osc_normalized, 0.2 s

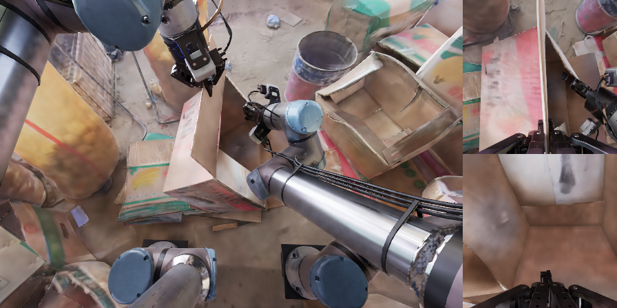R 512 -43 359, 55 38 -75, 34 72 61, 0. L 435 78 570, 0 -19 -98, -3 -98 19, 5. Camera 82 0 945, 42 3 -91, 3 -100 -1

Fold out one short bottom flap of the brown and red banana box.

[0.043, -0.049, 0.026, 0.000, 0.000, 0.000, 1.00, 0.000, 0.000, 0.000, 0.000, 0.000, 0.000, 1.00]
